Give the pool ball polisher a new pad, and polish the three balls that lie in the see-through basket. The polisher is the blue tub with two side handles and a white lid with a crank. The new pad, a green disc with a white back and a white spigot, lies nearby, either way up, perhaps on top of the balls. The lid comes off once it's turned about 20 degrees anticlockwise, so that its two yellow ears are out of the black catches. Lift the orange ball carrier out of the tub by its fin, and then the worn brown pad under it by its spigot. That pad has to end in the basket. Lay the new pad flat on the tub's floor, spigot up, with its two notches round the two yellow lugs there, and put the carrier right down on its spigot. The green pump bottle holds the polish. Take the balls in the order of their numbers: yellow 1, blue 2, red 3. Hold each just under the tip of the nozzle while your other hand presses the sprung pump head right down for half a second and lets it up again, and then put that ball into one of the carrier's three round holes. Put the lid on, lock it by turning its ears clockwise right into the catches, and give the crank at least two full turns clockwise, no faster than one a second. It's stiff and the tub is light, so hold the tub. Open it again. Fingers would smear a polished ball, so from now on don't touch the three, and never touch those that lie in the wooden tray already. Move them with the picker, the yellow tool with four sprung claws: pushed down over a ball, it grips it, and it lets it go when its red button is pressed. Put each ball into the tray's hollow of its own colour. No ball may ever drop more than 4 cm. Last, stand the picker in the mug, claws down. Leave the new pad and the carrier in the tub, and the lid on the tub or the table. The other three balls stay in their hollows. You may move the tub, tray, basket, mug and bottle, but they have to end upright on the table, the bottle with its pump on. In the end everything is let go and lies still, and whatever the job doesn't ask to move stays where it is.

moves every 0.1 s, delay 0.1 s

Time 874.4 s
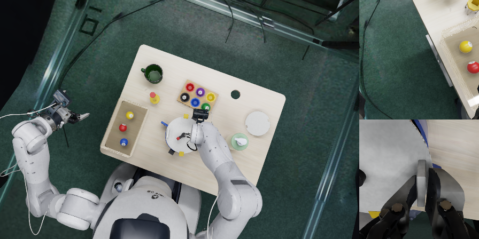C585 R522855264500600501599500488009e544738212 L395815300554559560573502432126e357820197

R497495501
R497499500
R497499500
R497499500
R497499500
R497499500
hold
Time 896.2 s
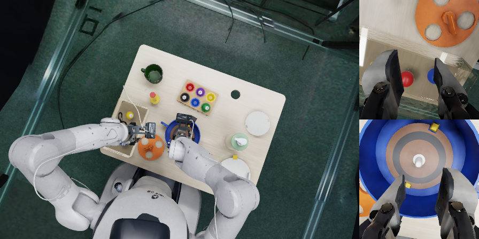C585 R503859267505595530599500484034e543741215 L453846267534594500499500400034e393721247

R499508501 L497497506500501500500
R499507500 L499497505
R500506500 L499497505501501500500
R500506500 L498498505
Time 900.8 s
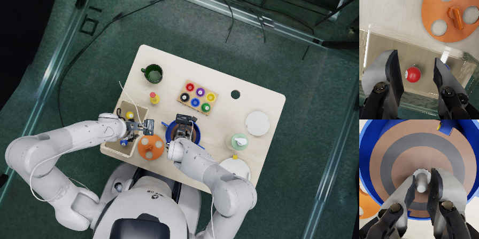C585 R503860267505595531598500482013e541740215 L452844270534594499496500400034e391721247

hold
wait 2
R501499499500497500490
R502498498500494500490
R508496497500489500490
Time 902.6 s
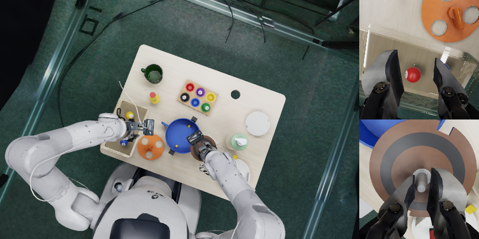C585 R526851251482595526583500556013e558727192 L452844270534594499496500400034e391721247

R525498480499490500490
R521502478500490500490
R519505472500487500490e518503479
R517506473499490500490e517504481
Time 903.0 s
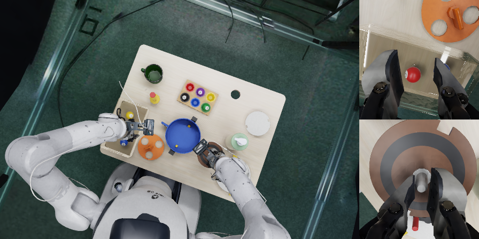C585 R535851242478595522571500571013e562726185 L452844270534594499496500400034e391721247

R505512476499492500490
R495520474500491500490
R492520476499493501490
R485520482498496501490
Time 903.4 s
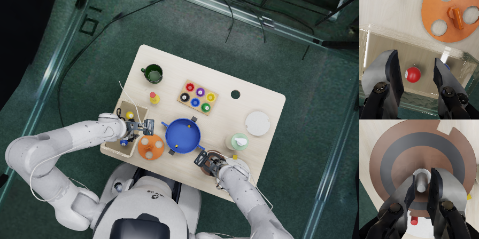C585 R536856233475595520560499580013e567729182 L452844270534594499496500400034e391721247

R478522488499497500490
R471524487499496500490e505519525
R469524490499499501490e505522527
R467524494499502501490
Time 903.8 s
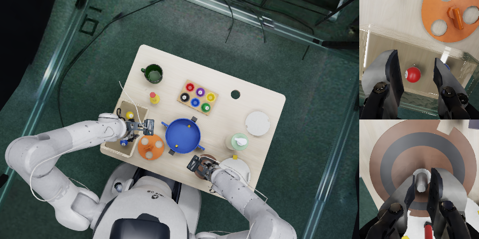C585 R528864229475595519557499582013e568734190 L452844270534594499496500400034e391721247

R468523495499502501490
R471524496499503501490
R474526497499506501490
R484523498499504501490
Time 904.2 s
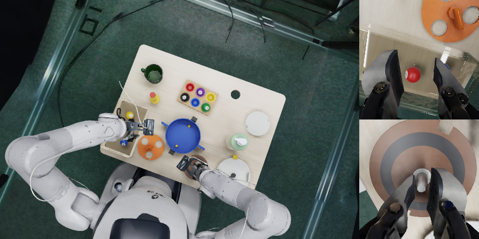C585 R517873228476595520562499578013e567743201 L452844270534594499496500400034e391721247

R492520498
R498513500e504515507
R499509500e504511503
R500504500500501500522
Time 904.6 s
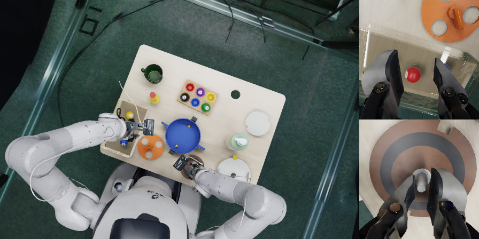C585 R514880227476595520564500577013e567751206 L452844270534594499496500400034e391721247

R500502501500501500522
R501501500500500500518
hold
hold
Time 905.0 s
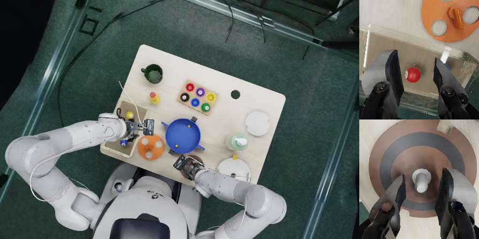C585 R514880227476595520564500577033e568752207 L452844270534594499496500400034e391721247

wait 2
R501498500
R501495500
R501487499
R500480499
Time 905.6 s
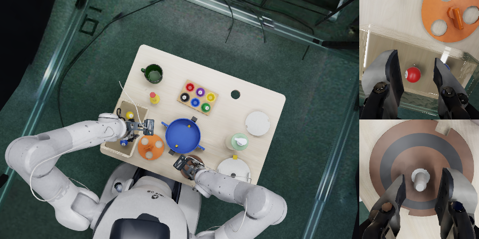C585 R514879228476595520564500577033e568750205 L452844270534594499496500400034e391721247

R500473501
R499469501
R499475502
R498482502e505491485
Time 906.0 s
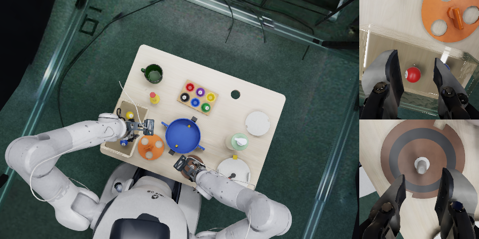C585 R514869227476595519564500577033e569743199 L452844270534594499496500400034e391721247

R499491501e505497491
R498496500
hold
hold
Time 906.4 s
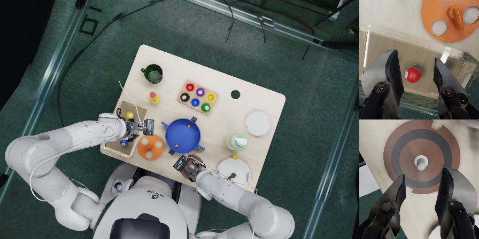C585 R514866227476595520564500577033e570740195 L452844270534594499496500400034e391721247

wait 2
R500496500497502499500
R501492500495503499500
R504482501492506498500
R508475500489509496500
R512467503489512496506
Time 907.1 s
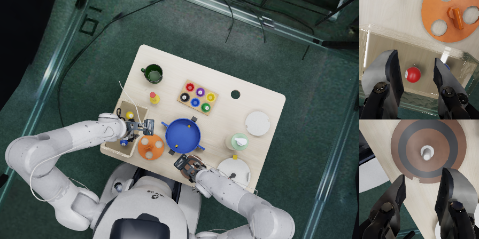C585 R515863225479597512568506573033e569738194 L452844270534594499496500400034e391721247

R517463503489513496506
R524460505490514496506
R530458506492515495500e506489469
R538460508494517496500e510494466
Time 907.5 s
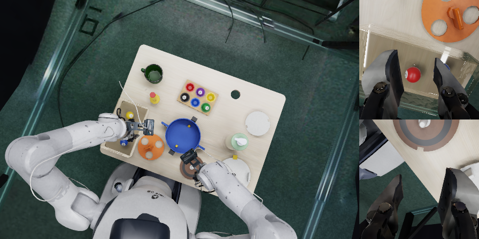C585 R523847224486599496582514555040e568731183 L452844270534594499496500400034e391721247

R541462509495517497500
R541472510497515497505
R537480511499513498505
R534484509499512499500
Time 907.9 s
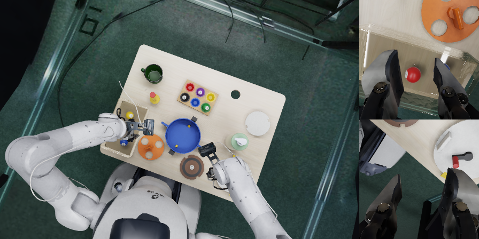C585 R538834227490599491592513536044e571729173 L452844270534594499496500400034e391721247

R522490507499508499500
R524493508500507499500
R530494509500509500500e509507493
R537493512501511500500e510509493
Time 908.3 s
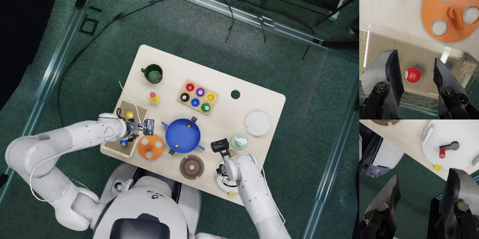C585 R548829230490599492596512526045e572729169 L452844270534594499496500400034e391721247

R524496509501507500500
R524499509501507500500
R530500512501509500500
R537502514502510500500
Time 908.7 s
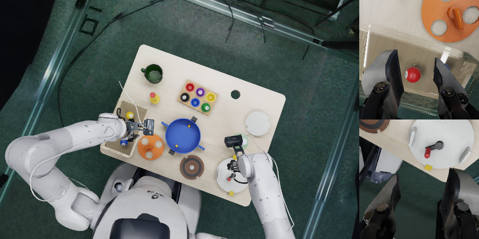C585 R558827235489599495598512515045e575732168 L452844270534594499496500400034e391721247

R524502508501506500500
R524505509501507501500
R529507513502508502500
R535509516503510502500
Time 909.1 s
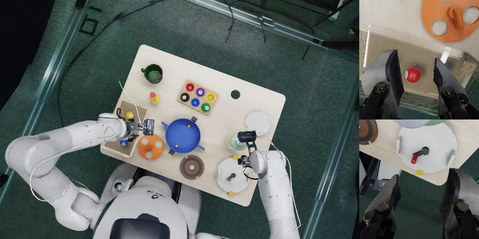C585 R569828239488599499599512506045e577734168 L452844270534594499496500400034e391721247

R523507510502507501500
R522509510503507501500
R527512514504508502500
R533515516504509503500
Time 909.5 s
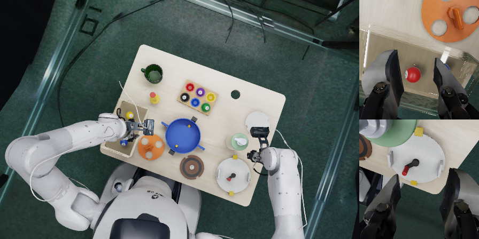C585 R579830245486599505599514497045e580738170 L452844270534594499496500400034e391721247

R522511510502506502500
R521512511503506502500
R524515515505508503500
R529519518506509504500
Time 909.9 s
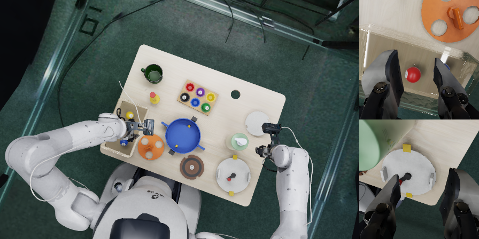C585 R588835251483598512598518489045e583743173 L452844270534594499496500400034e391721247

R519513511504506503500
R518515511504506503500
R520518516507507504500
R525523517508508505500
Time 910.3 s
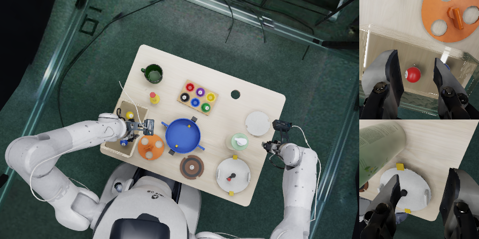C585 R597841256480596521595524481045e586749175 L452844270534594499496500400034e391721247

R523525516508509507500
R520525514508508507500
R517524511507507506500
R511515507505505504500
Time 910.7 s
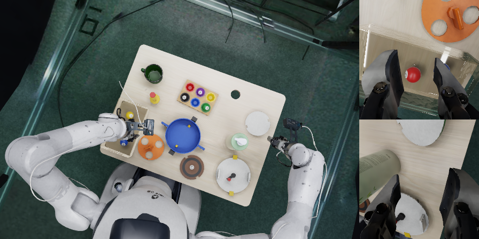C585 R605849263475590535590535475045e589758178 L452844270534594499496500400034e391721247

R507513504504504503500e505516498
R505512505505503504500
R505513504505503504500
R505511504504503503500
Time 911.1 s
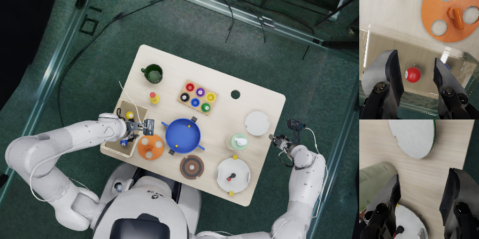C585 R608855265472586542587542473045e591765178 L452844270534594499496500400034e391721247

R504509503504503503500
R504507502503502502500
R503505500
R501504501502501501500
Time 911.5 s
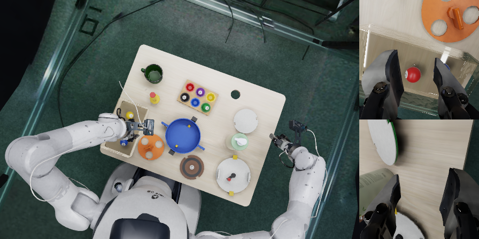C585 R609858266470583546585546473045e591768177 L452844270534594499496500400034e391721247

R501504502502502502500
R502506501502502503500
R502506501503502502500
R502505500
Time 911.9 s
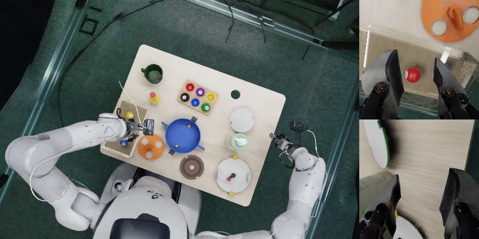C585 R609859266469581550583549472045e592769177 L452844270534594499496500400034e391721247

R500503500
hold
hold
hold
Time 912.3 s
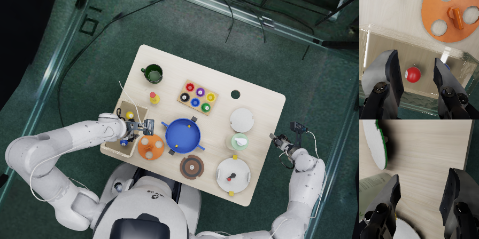C585 R610860266469580551582549472045e592770177 L452844270534594499496500400034e391721247

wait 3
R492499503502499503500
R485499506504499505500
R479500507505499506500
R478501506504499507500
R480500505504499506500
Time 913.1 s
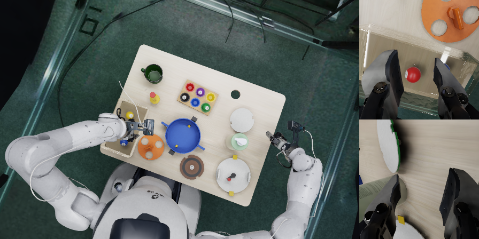C585 R605859269464576554580555476045e592771177 L452844270534594499496500400034e391721247

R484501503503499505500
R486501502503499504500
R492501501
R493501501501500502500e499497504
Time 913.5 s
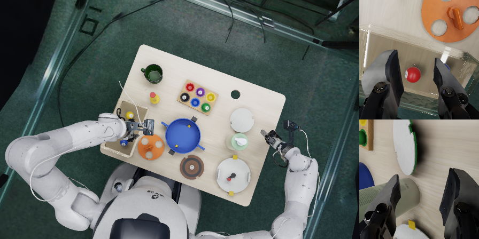C585 R598859271458570558576562480045e592773176 L452844270534594499496500400034e391721247

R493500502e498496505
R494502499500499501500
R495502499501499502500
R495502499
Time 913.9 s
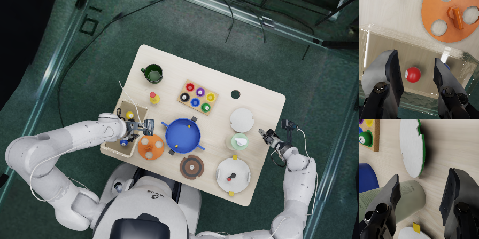C585 R595859272456568559574564482045e592772177 L452844270534594499496500400034e391721247

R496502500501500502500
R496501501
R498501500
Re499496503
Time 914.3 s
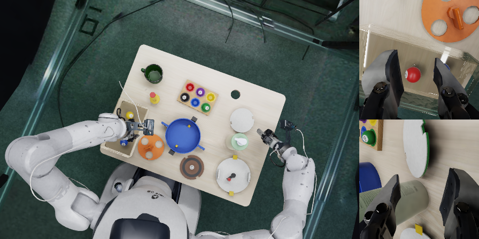C585 R594859272454566560573566483045e592773178 L452844270534594499496500400034e391721247

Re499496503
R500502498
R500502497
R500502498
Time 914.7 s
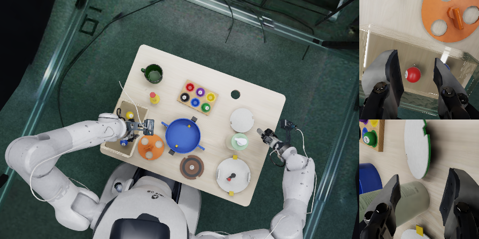C585 R594859273455566560573566483045e592772178 L452844270534594499496500400034e391721247

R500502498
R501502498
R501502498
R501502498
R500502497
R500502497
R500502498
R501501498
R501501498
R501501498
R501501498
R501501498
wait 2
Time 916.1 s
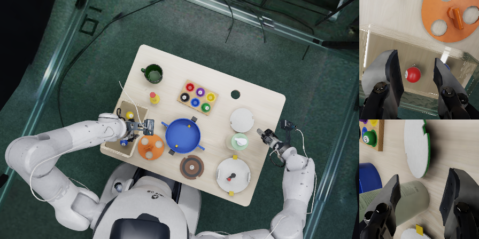C585 R594859272455566560573566483045e592772178 L452844270534594499496500400034e391721247

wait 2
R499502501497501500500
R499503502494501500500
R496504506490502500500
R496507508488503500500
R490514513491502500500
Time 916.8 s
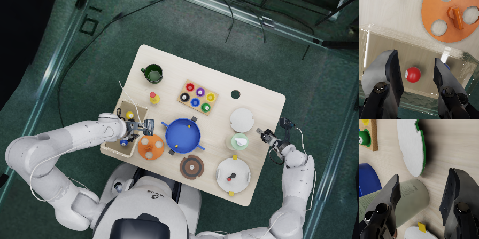C585 R593861272456571555572564475045e591771181 L452844270534594499496500400034e391721247

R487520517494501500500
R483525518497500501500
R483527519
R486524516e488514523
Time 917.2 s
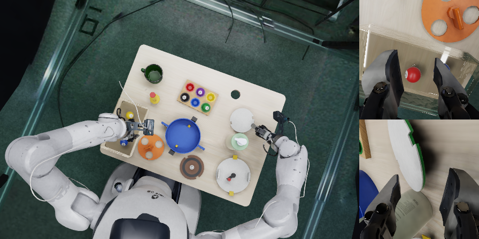C585 R588869278457576548572561467045e587775191 L452844270534594499496500400034e391721247

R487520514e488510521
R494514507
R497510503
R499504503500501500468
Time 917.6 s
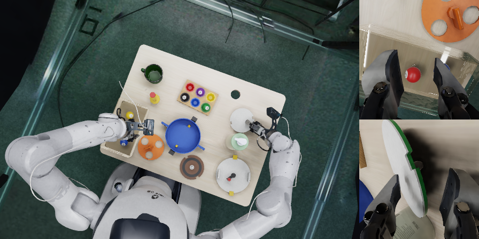C585 R584876283456576548571562467045e583779198 L452844270534594499496500400034e391721247

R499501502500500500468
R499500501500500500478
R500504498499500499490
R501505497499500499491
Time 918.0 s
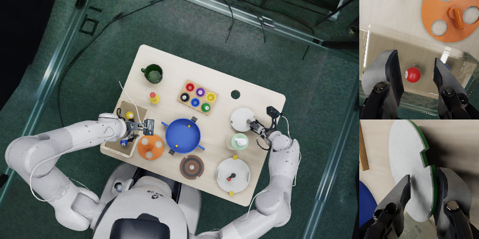C585 R583875284456575549571563468022e583779199 L452844270534594499496500400034e391721247

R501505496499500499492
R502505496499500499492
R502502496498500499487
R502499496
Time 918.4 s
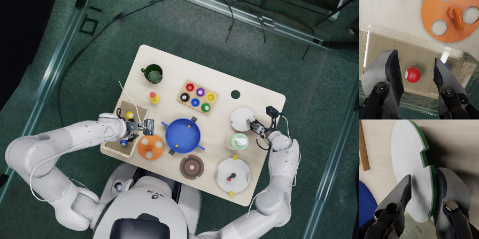C585 R583875285456575550571563468020e583779198 L452844270534594499496500400034e391721247

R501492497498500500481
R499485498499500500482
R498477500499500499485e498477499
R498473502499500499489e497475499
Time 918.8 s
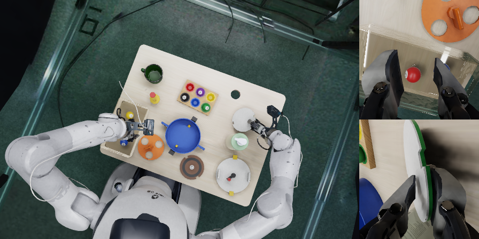C585 R583870285456576549571562467010e583775197 L452844270534594499496500400034e391721247

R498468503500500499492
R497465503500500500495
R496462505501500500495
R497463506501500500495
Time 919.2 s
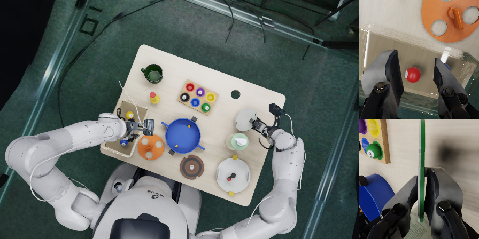C585 R582858285457577548572561466006e583766196 L452844270534594499496500400034e391721247

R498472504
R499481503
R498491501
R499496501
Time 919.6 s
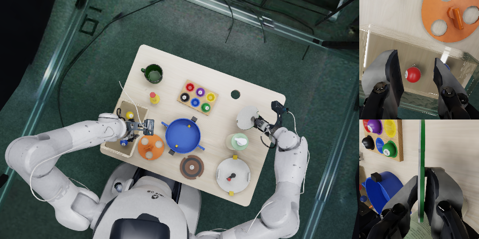C585 R581848286457576548572561467006e582760194 L452844270534594499496500400034e391721247

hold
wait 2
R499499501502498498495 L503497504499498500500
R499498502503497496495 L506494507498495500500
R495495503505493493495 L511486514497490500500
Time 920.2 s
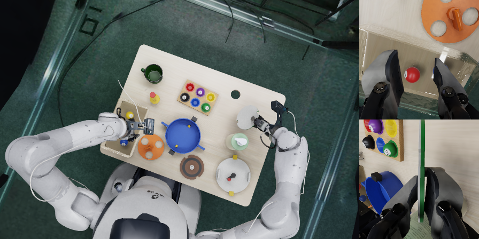C585 R581848286458576549573561469006e582759193 L453843271534594498499499400034e392720247

R491493505507490490495 L515480518495487501500
R487491507508488488495 L519476524495485501500
R484490507508488488495 L520475525495485501500
R489493505505492493495 L513483517497491501500
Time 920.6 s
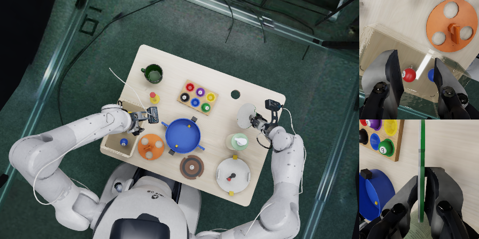C585 R578845289462578551585551485006e580755193 L458836277533594497519490402034e395719246

R487493505506492493495 L513484516497491501500
R485492506508490489495 L516481518494486502500e509501503
R477489508509487488495 L520477523494484502500e511502505
R476489508508487488495 L521478522493484501500
